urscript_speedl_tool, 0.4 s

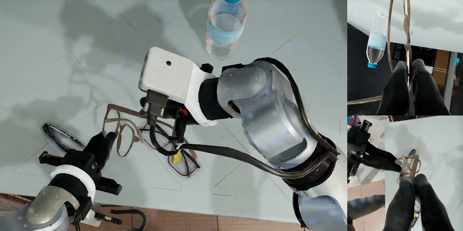R -35 573 183, -76 64 11, 20 7 98, 0. L -101 659 161, 31 56 77, -95 19 25, 3. Camera 847, 0 96 29, 100 0 0

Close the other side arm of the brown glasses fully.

speedl(in_tool([-0.001, -0.007, 0.002, -0.01, -0.04, 0.02]), a=5) # right
rq_move(255) # right
speedl(in_tool([-0.001, 0.000, -0.001, 0.00, 0.00, 0.04]), a=5) # left
rq_move(255) # left
